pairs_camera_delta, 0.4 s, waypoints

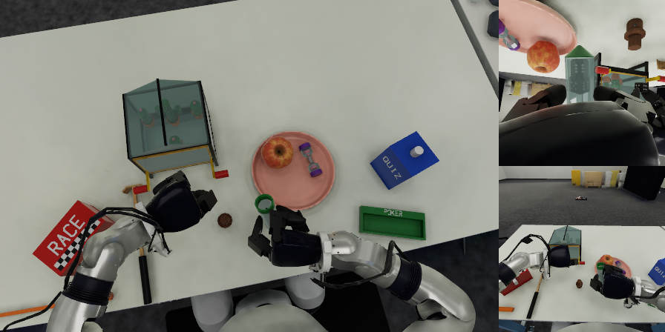R 38 97 622, -34 -58 74, -89 44 -6, 33, tips -20 63 131, -21 101 125, -47 35 52. L -123 58 655, 0 -22 98, 99 -13 -3, 18, tips 20 73 130, 16 93 128, 49 36 55. Camera 755, 0 -30 -95

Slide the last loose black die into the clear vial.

R: position x=+0 y=+0 z=+0 rotation rx=+0.0 ry=+0.0 rz=+0.0 grip=-33 thumb thumb_x=+0 thumb_y=+1 thumb_z=+0 index index_x=+0 index_y=+0 index_z=+0 | L: position x=+92 y=-12 z=-70 rotation rx=-8.0 ry=+6.2 rz=-1.9 grip=-18 index index_x=+0 index_y=+0 index_z=+0 middle middle_x=+0 middle_y=+0 middle_z=+0
